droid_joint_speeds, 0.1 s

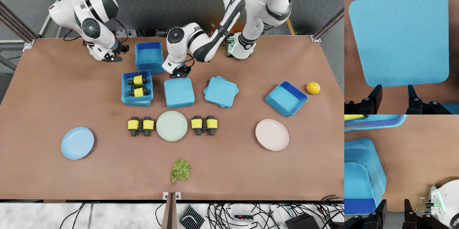R joints 30 -26 9 -157 22 107 24, 148 -304 207, -47 -4 -88, 7 -100 0, 30. L joints -49 17 -10 -119 0 128 -59, 282 57 139, -11 7 -99, 1 -100 -7, 42. Camera 823 19 936, -33 -1 -94, 0 100 -1

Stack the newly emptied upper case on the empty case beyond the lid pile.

[0.00, 0.00, 0.00, 0.00, 0.00, 0.00, 0.00, 0.66, -0.12, 0.01, -0.10, 0.08, -0.07, -0.03, -0.19, 0.53]
